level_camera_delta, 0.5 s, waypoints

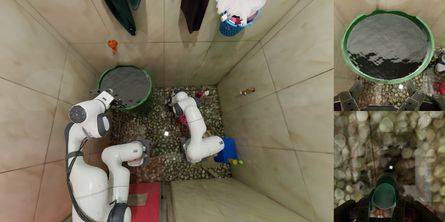R 115 1450 508, -2 100 0, 100 2 -3, 40. L -359 732 262, -4 88 48, 100 0 8, 87. Camera 1544, 2 97 25, 100 -2 0

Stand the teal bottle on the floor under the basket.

R500515506500498498460
